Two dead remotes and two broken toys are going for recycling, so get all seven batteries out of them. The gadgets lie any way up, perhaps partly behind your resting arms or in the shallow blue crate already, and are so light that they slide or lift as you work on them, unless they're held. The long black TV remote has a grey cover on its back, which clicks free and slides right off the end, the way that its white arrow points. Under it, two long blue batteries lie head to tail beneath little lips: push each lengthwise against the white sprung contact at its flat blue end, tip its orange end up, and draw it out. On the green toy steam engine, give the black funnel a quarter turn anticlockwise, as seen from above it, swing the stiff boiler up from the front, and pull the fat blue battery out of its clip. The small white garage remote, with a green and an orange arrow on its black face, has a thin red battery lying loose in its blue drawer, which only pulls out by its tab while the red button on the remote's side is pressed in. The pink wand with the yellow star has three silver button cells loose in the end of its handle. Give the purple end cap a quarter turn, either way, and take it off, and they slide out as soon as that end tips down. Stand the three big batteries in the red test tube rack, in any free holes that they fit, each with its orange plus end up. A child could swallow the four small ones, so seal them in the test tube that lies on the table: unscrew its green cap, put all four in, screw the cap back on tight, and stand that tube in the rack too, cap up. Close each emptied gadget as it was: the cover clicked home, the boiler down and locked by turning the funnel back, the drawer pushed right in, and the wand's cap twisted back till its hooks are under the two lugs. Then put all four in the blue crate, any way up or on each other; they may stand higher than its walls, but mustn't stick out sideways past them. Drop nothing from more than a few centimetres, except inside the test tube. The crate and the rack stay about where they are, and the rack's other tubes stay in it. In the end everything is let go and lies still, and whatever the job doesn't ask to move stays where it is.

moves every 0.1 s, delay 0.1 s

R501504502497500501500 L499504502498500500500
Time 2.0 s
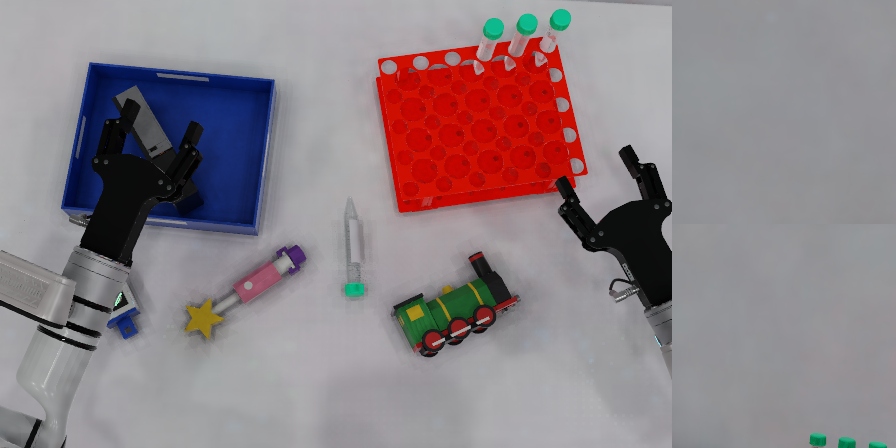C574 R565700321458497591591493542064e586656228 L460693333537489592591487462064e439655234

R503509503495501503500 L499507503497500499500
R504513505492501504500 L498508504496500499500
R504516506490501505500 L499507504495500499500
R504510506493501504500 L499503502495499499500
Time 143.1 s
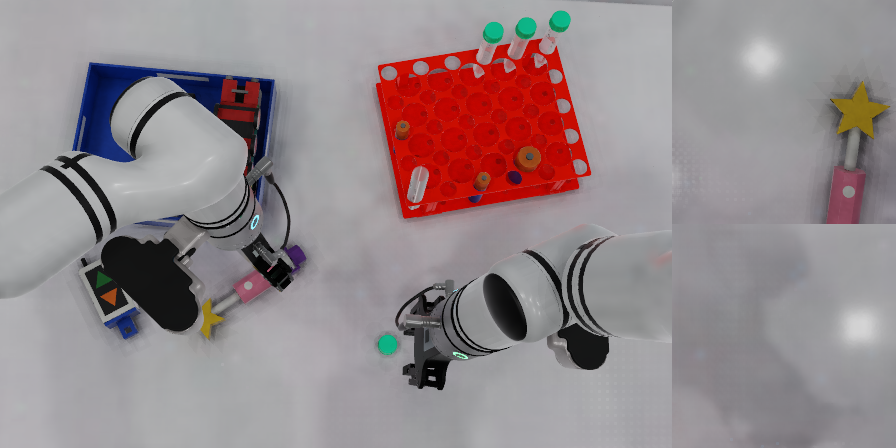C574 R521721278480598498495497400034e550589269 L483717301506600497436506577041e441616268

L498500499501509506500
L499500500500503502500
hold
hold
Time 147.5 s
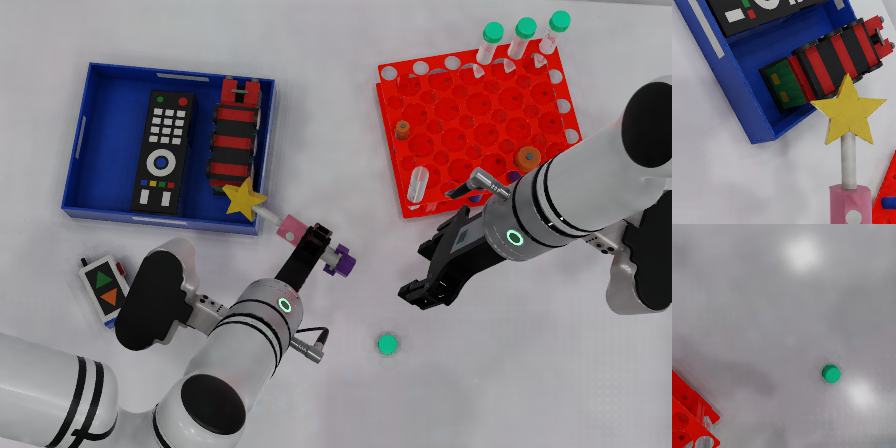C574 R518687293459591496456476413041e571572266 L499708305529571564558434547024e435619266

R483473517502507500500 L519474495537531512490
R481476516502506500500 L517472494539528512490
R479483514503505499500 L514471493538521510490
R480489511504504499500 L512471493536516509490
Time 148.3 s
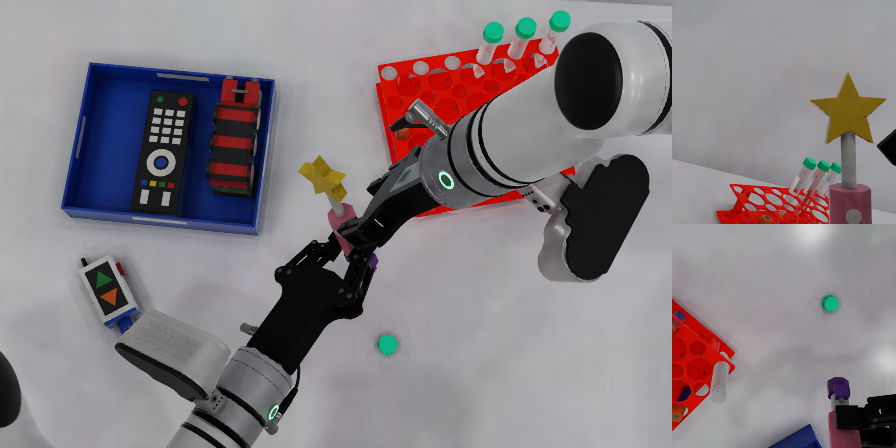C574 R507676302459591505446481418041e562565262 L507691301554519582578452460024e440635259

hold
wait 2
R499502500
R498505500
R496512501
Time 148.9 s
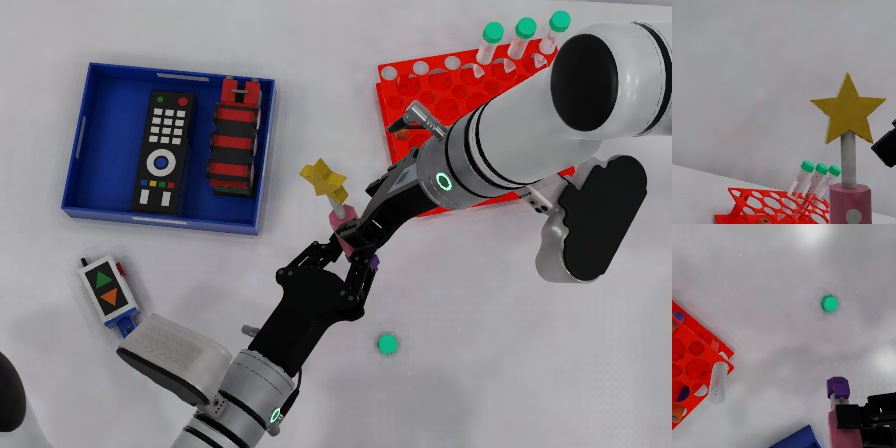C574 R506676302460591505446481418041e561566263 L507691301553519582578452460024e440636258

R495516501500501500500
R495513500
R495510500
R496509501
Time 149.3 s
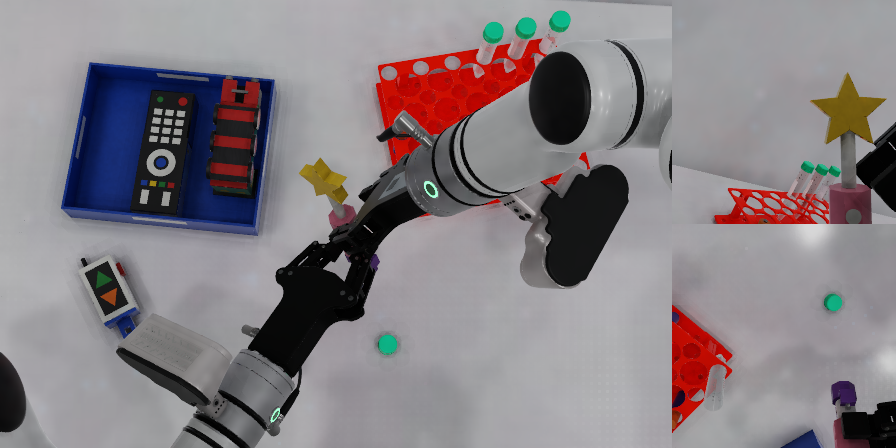C574 R505681302460591506445481418041e559569264 L507691301553519582578452460024e440636258

R496509499
R496508500
R496507500
R497507500
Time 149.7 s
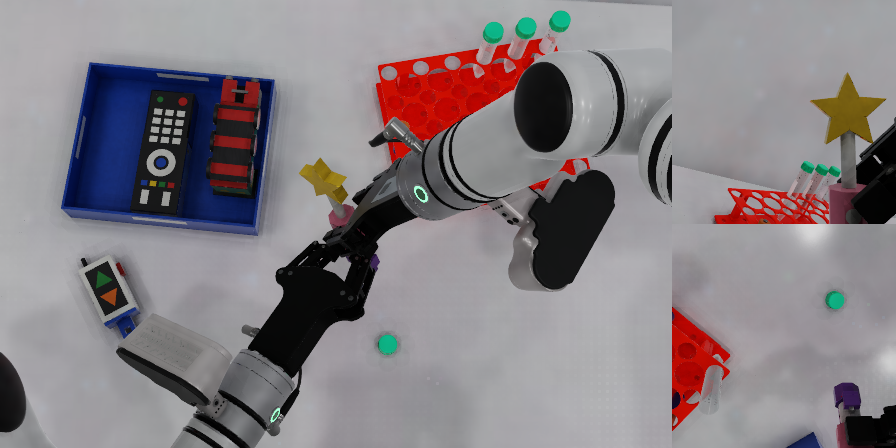C574 R504685302460591506445481418041e558571265 L507691301553519582578452460024e440636258

R496507500
R497505500500500500460
R498502500500500500460
R499500500500501500471
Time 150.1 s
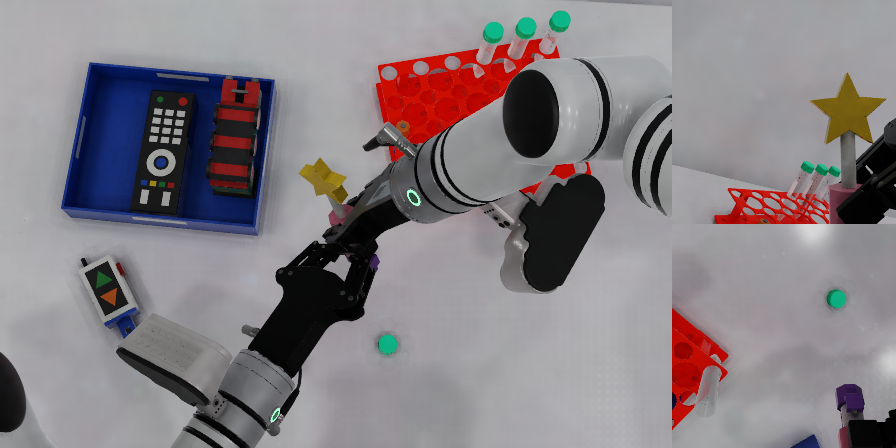C574 R503686302460592506445481418024e557573266 L507691301553519582578452460024e440636258

R500500500500501500477
R500500500500500501477
R500500500500500501477
hold
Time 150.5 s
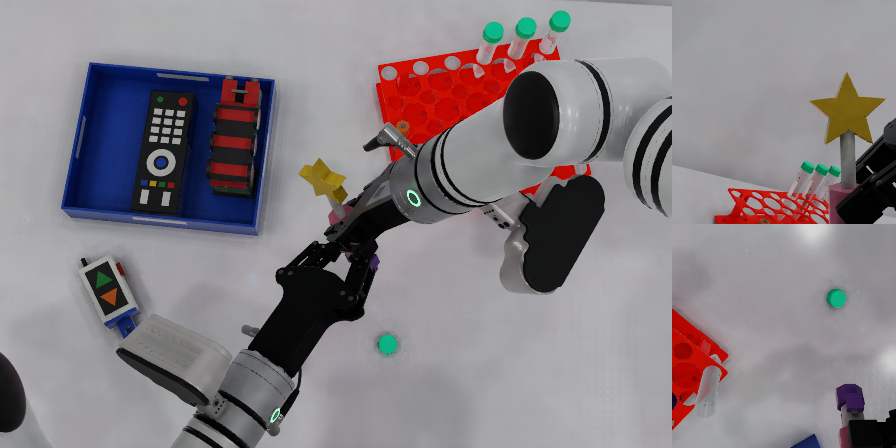C574 R503686302460591506445481419024e557573266 L507691301553519582578452460024e440636258

hold
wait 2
L500500500500500500515
L499500500500500500515
L500500500500500500513
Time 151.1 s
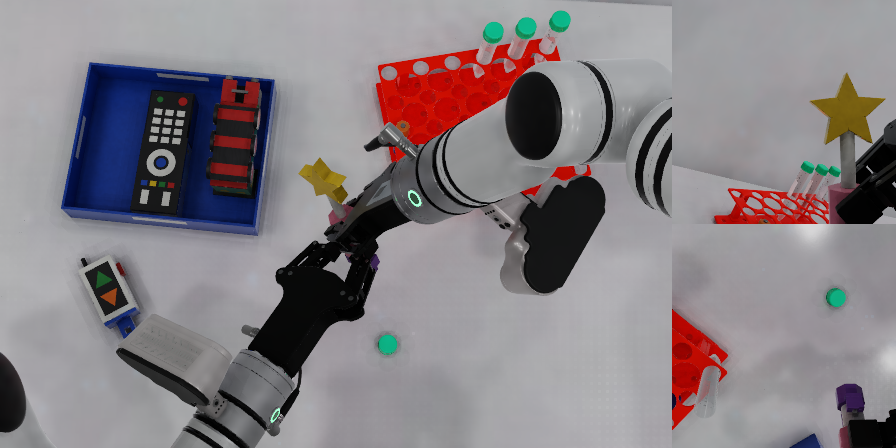C574 R503686302460591506445481419024e558573266 L507691301553519582578452460034e440636258

hold
hold
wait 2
L497500496
L494499491
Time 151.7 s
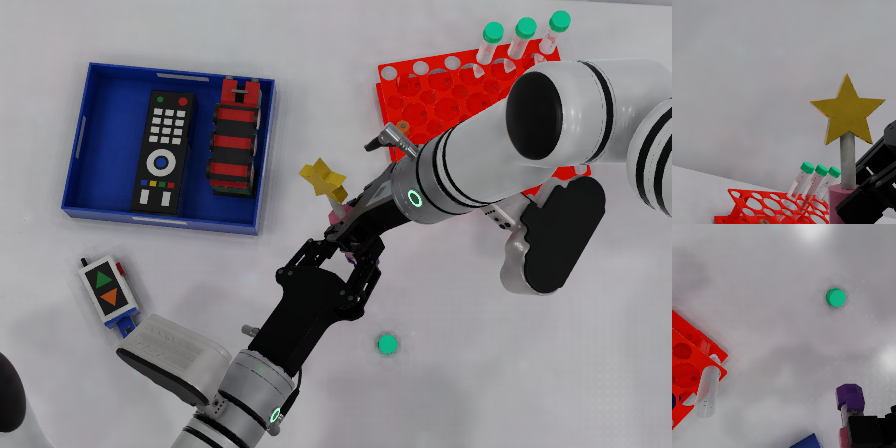C574 R503686302459591506445481419024e558573266 L507691301553519582578452460037e440636258

L487496481
L482494473
R504504503491520504490 L480498485506511511500
R509508506483540509490 L481502499513523522500
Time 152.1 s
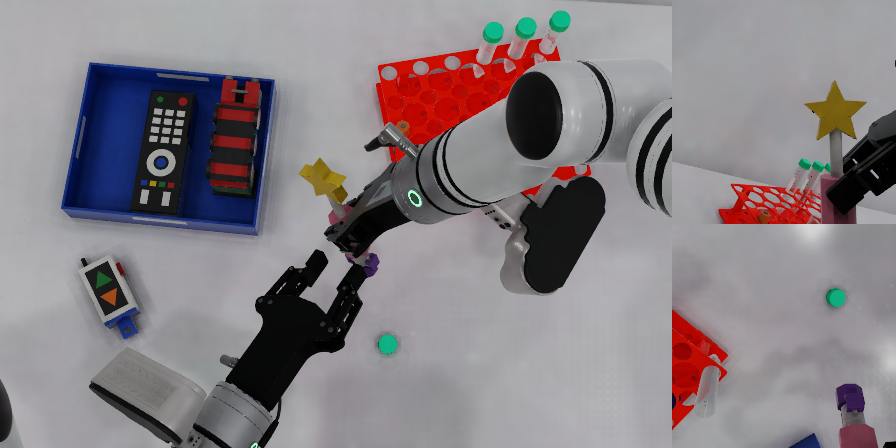C574 R503687303458590506437475427024e560574266 L502690292558520579578457454037e437633258

R515509507480546512490 L482496514518527525500
R515508505479545515490 L485491518519527523500
R513506504477544518490 L488486518519526521500
R512505503475543520490 L489484516518525519500
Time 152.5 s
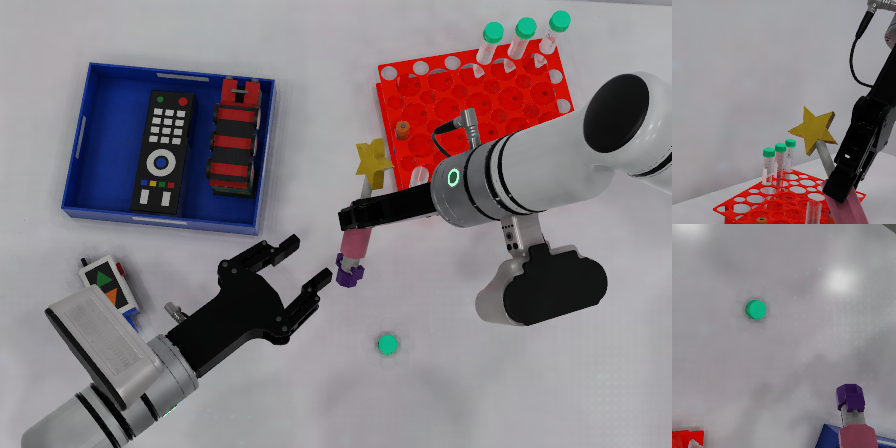C574 R507689305444582511417445490024e572579268 L495688297577525558561498421037e435619266

R513503501473540523490 L492482512517525517500
R513502500473538526490 L494483510517525516500
R513501498470536528490 L497484506517525514500
R513501496468533530490 L499485502516524512500
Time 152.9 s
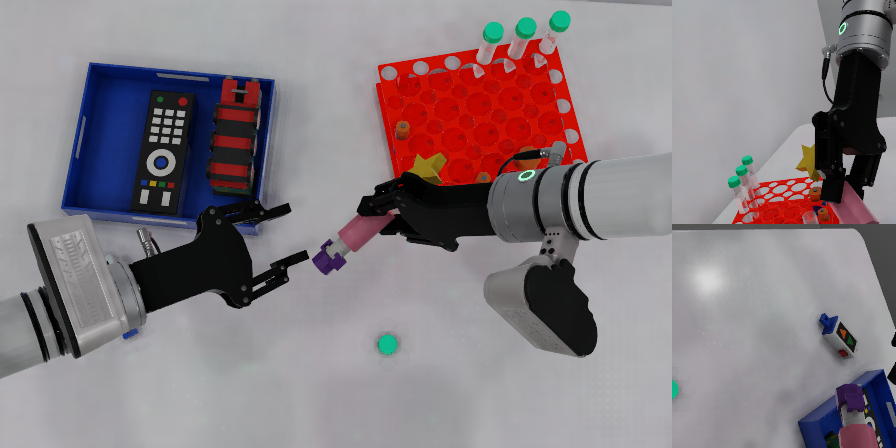C574 R511689305425564517453430553024e590592267 L492682301588533535526529408037e438607270

R511499496470527530490 L502487498514523510500
R509499494471523530490 L504488497513521508500
R505499495479515522490 L504492497509515505500
R503501495487509515490 L503495497505510503500
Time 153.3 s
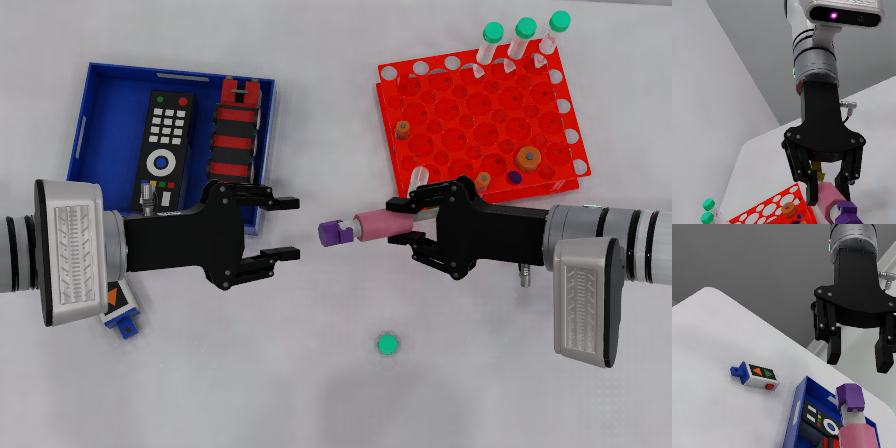C574 R515689303411539525501448586024e600608262 L493678300591538516496546411037e441602271

R500499498494504507490 L502498498502504502500
R500501498498501502490
hold
hold
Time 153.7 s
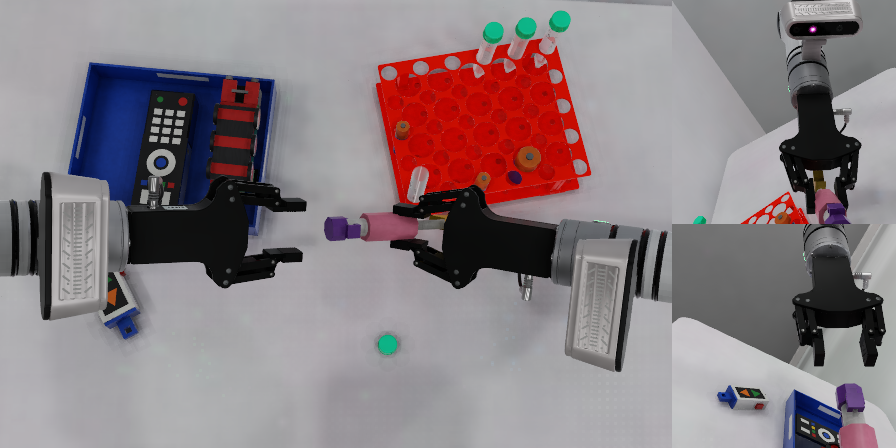C574 R515689303410535526507453588024e601612260 L494677299591540514492548412037e442601271

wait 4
L502501500
L504502501
L511505501
L516507502
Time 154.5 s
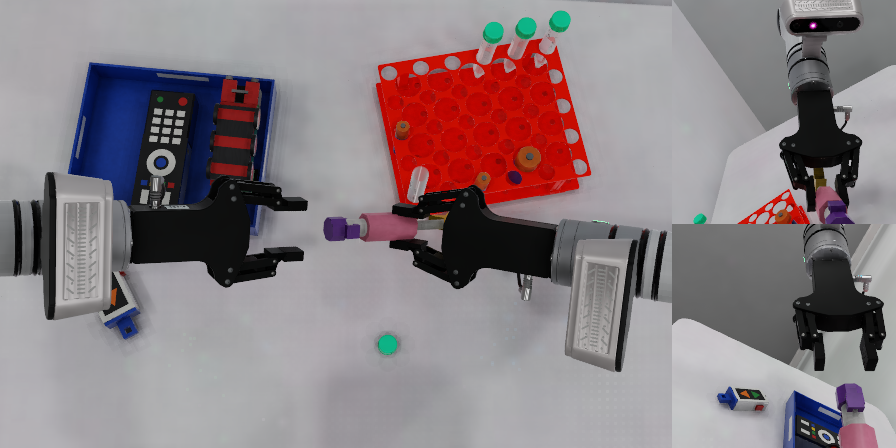C574 R515688303410535526507453588024e601613260 L495678300591540514493548413037e443601271

L519508502
L518508502
L514506501
L510504500
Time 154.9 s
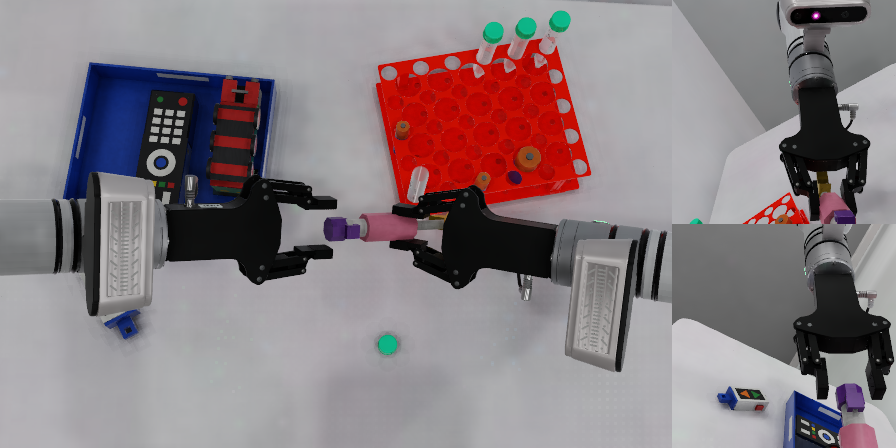C574 R515688303410535526507453588024e601613260 L502681301591540514492548413037e446603271

L505501500500500500474
L502500500500500500474
L501500500500500500483
L501500500500500500493
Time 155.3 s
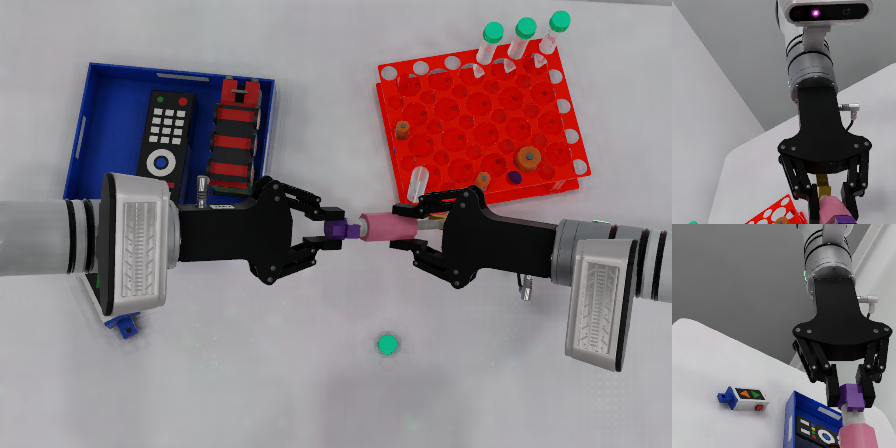C574 R515688303410535526507453588024e601613260 L503682301591540514492548413019e447603271

L501500500500500500493
L501500500500500500493
L501500500495497499490
L500500500489495498490
L500500500476489496490
L500500500465485494490
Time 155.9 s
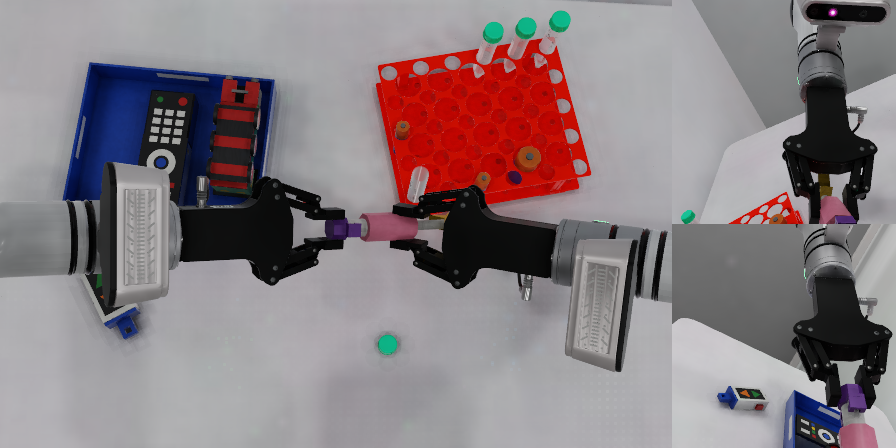C574 R515689303410535526507453588024e601613260 L503682301590540514502530405019e447603271

L500500500460482494490
L500500500459482494490
L500499500458481493490
L500499500458481493490
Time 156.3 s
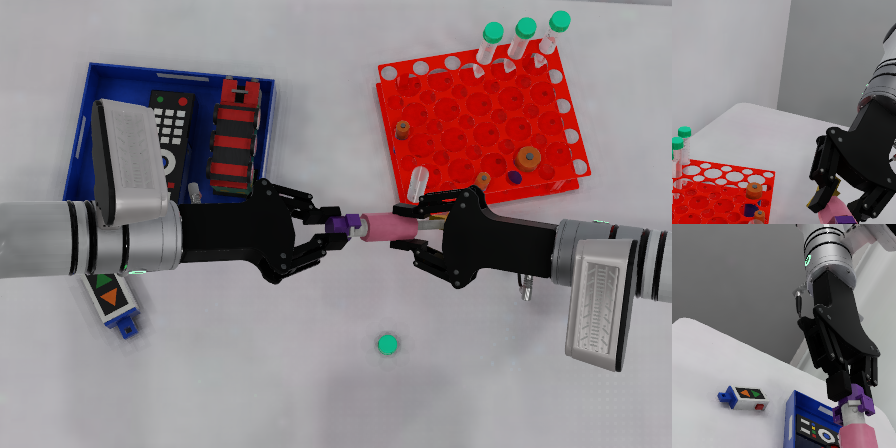C574 R515689303410535526507453588024e601613260 L503682301590541514529468410019e447603271

L500499500460482493490
L500500500462483494490
L500500500473488496490
L500500500484493497490
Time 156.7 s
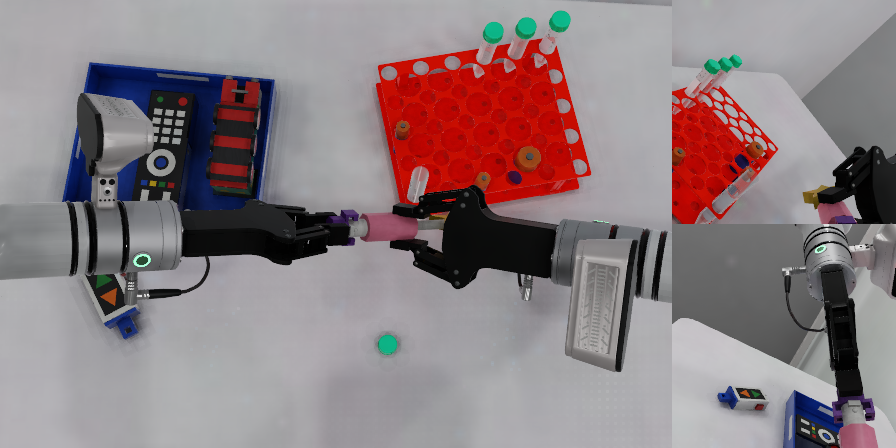C574 R515689303410535526507453588024e601613260 L503682301590541514542426448019e446602271

L498498500493497499490
L496498499
L491495499
L487493498
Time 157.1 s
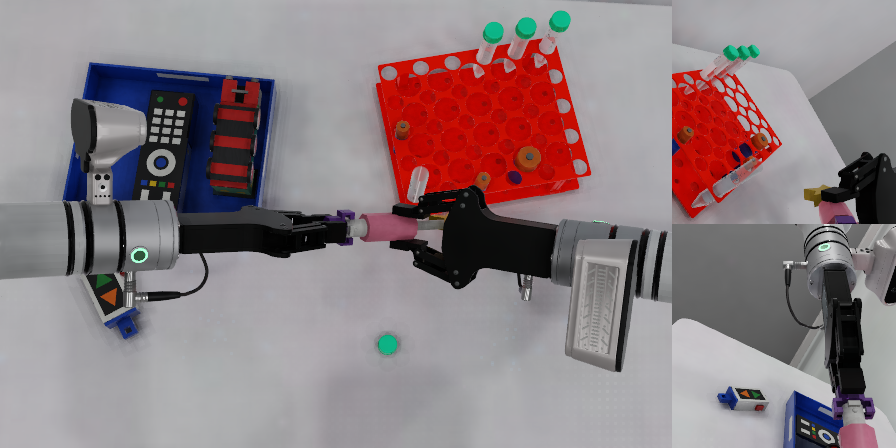C574 R515688303410535526507453588024e601613260 L502681300590541514543422453019e445601271

L484493498
L484493497
L488495497
L492497498
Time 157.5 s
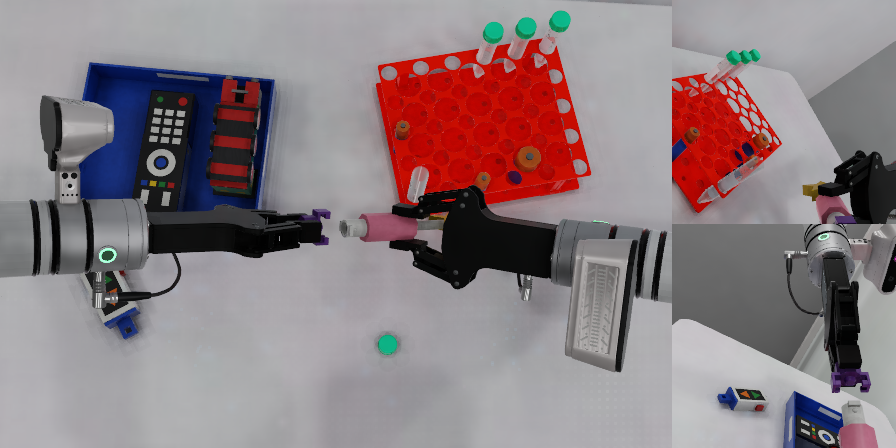C574 R515688303410535526507453588024e601613260 L496678300590541514543423453019e443600271

L496499498
L498500498
hold
hold
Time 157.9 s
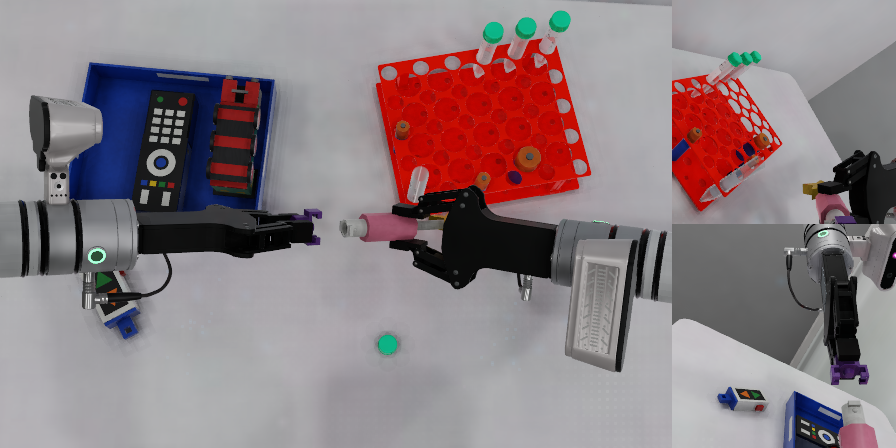C574 R515688303410535526507453588024e601613260 L495678300590541514543423453019e442600271

R501501501496504502490 L501500497498500499490
R502502501493508505490 L502500496496500499490
R504506502484517511490 L505501493491500499490
R506509502477524516490 L508501490488499498490
R506513501473529522490 L508501488487500498490
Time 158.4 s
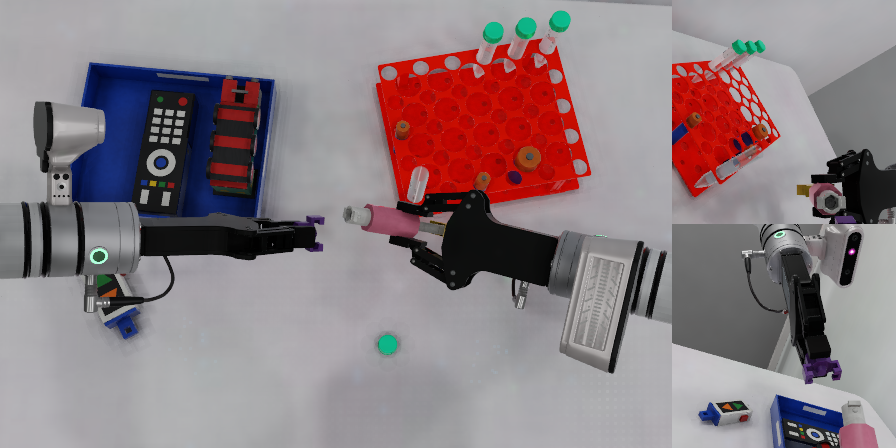C574 R516690304412529539532474591024e604620255 L496678297591541511542417463019e443600271

R505515502472532525490 L508502487486500499490
R502517500472532527490 L506503487487500500490
R501517500474532529490 L505503486487501500490
R500518500476533530490 L503504485486501501490
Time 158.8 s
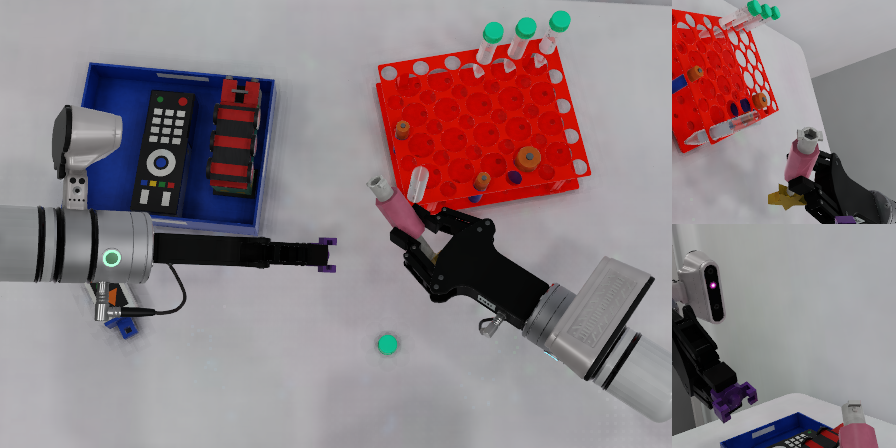C574 R517696306428518567569525568024e603636242 L499679292591542503541411481019e445601271

R498519500476534531490 L502505485486501502490
R497518499480532529490 L501505485488501503490
R497517499484530527490 L500504486489502503490
R498513499489521519490 L499503489492501502490
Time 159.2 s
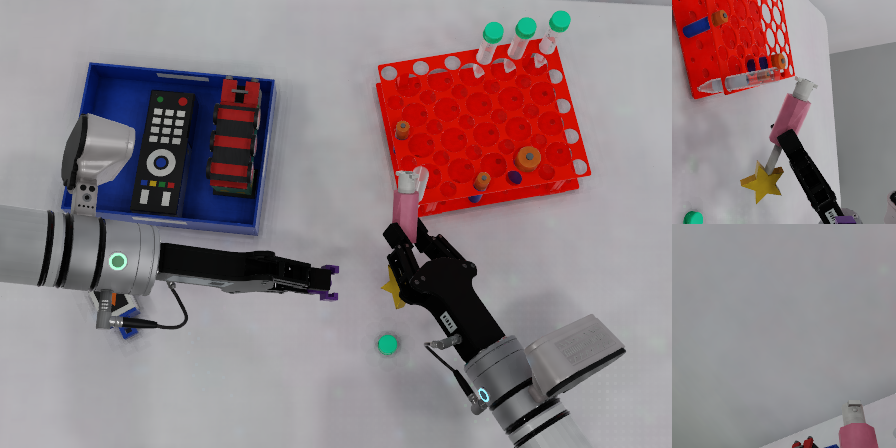C574 R517703306457516589570568521024e593653228 L499682287589545495545411498019e446601271

R497508499494514512490 L499503493496501501490
R501504500497507505490 L500501496
R500502499499502502490 L500500498
hold
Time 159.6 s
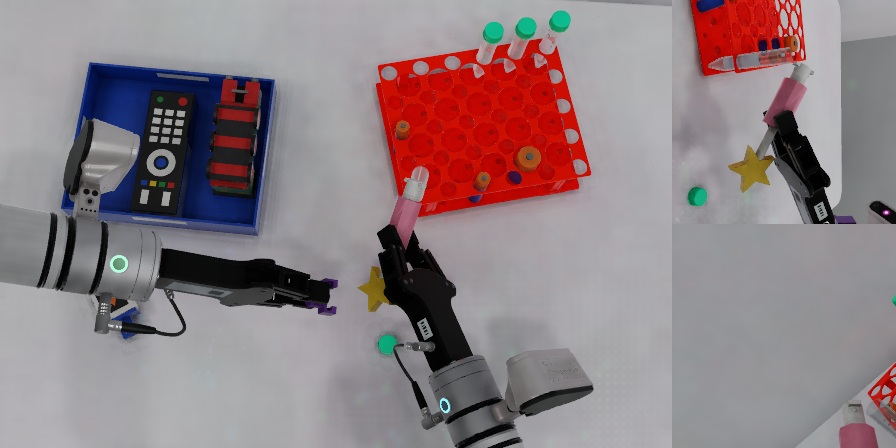C574 R516705306466517593564576509024e585658222 L499682285589545493546411500019e447601271

hold
hold
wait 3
R500500500498500500490
hold
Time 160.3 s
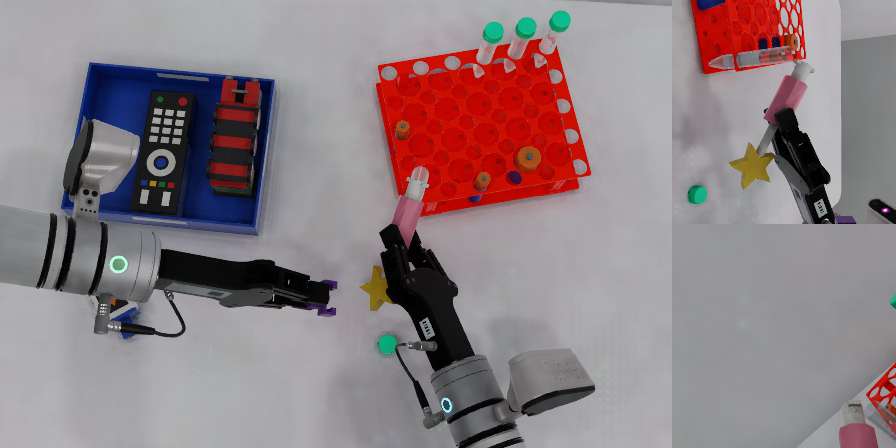C574 R516705306466518592564576509024e586658222 L498682285589545492546411500019e447601271

R501499500494501502490
R501500500491501503490
R500497499489500504490
R501498499488500503490
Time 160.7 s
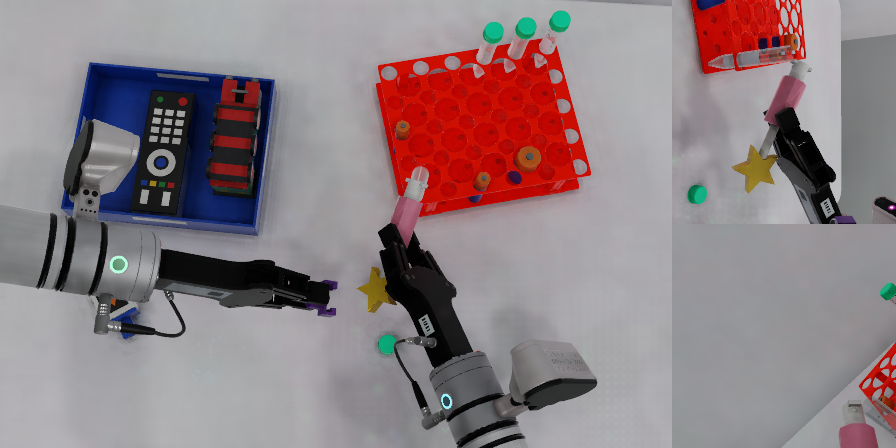C574 R517705306466526591562579500024e589656223 L498682285589545492546411500019e447601271

R500497499489500504490
R499497499490499504490
R498497499493499503490
R498497500496499502490
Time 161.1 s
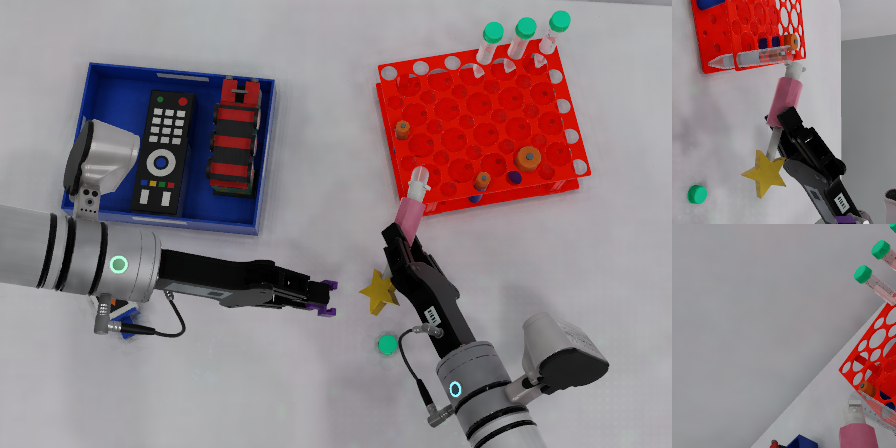C574 R517704305465536586558581489024e594654224 L498682285589545492546411500019e447601271

R498498500
R498497500
R497497500
R497497500
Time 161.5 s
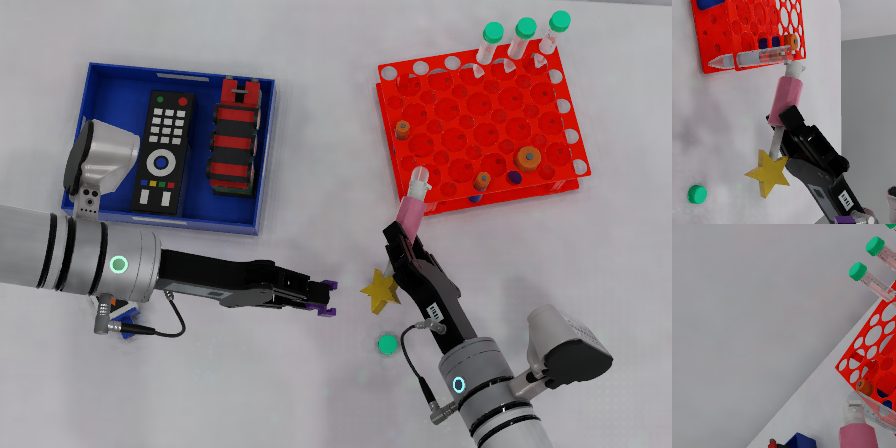C574 R517704305465538586558581488024e595654224 L498682285589545492546411500019e447601271

R499498500
hold
hold
hold
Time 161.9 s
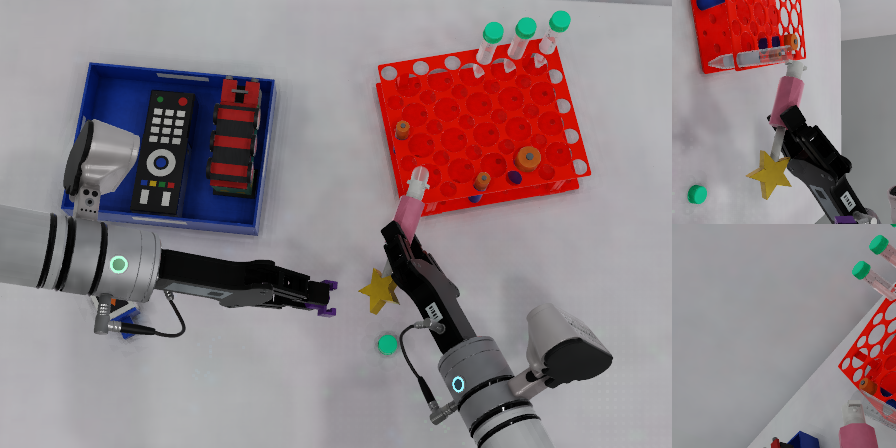C574 R517704305464538585558581488024e595653225 L498682285589545492546411500019e447601271

hold
R500498502496500501490
R500497504492500503490
R501494504490500504490
R501494503489500504490
R501492503487500505490
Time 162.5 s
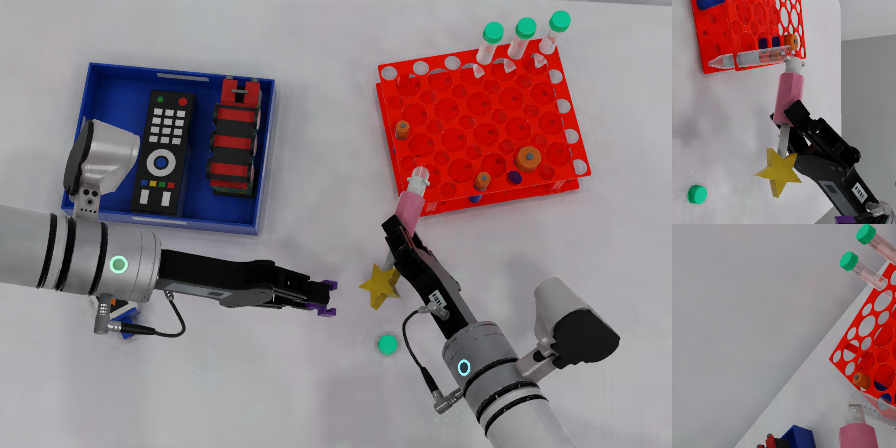C574 R517702306462548579554581477024e598649230 L498682285589545492546411500019e447601271

R501491503486500505490
R502491503485500505490
R502492503486499505490
R502492504487499504490
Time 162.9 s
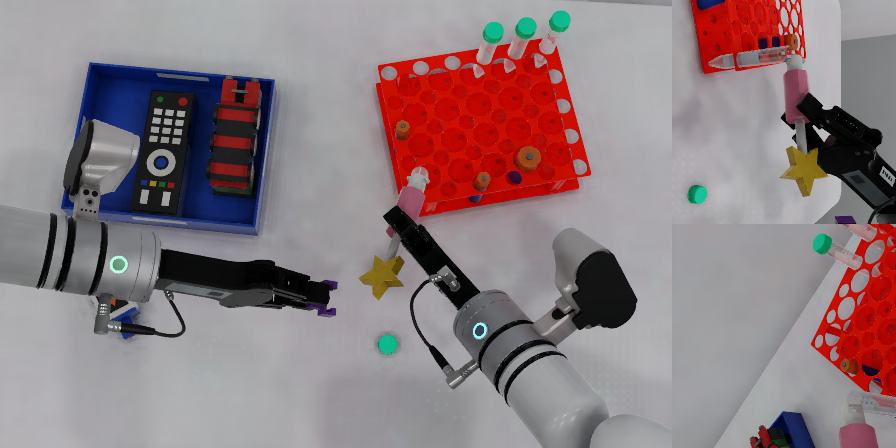C574 R517699307458560568547578460024e602637243 L498682285589545492546411500019e447601271

R502493504488500504490
R502493504489500504490
R505493507491498501490e474407557
R504488513493498500490e473425536
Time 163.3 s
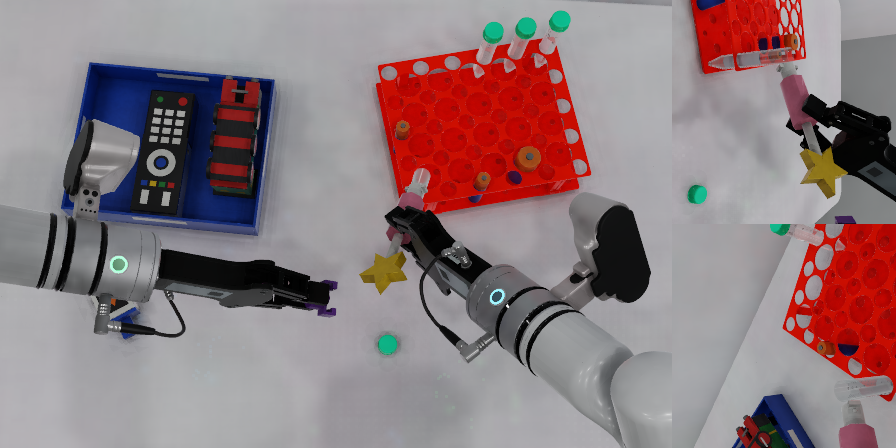C574 R517699306453569555539572443024e601615258 L498682285589545492546411500019e447601271

R501488511494497501490
R501492507492498502490
R504495506491500503490e492471503
R503494507491500503490
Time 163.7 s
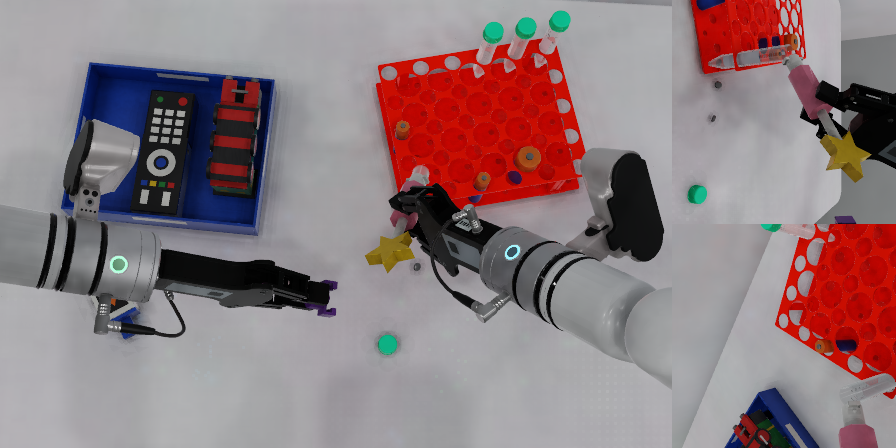C574 R517695309450573545538566435024e595596265 L498682285589545492546411500019e447601271

R503495506491499502490
R503496506491500503490
R503496506491500503490
R503497505494501502490
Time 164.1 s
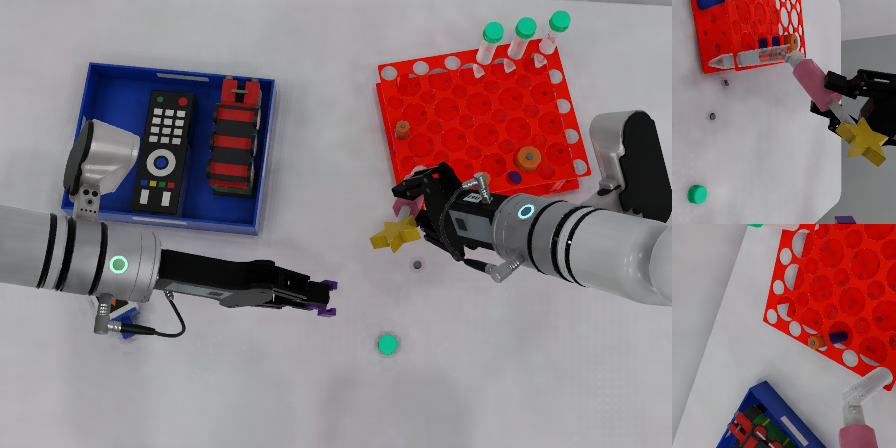C574 R518694310446577534536558427024e594590265 L498682285589545492546411500019e447601271

R502498504
R501499500
R502499500
R502499500
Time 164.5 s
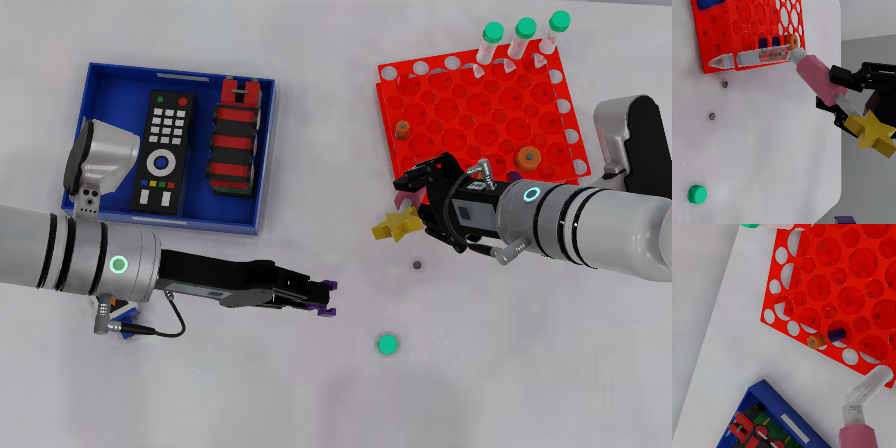C574 R518693311445577534535558426024e593588265 L498682285589545492546411500019e447601271

R502499501
hold
hold
hold
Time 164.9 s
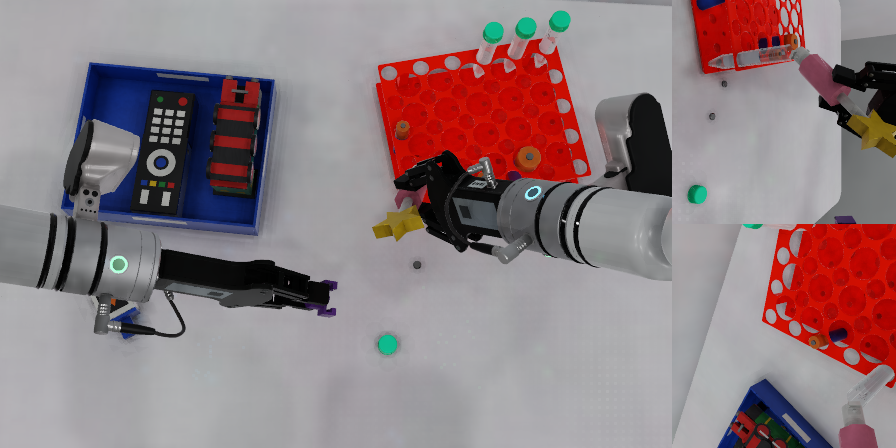C574 R518692311446577534535557426024e593587265 L498682285589545492546411500019e447601271

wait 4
R500498500501500499490
R500496499503500499490
R498490497506499498490
R498485497508499498490
R503482493521486496490 L500501499502500499490
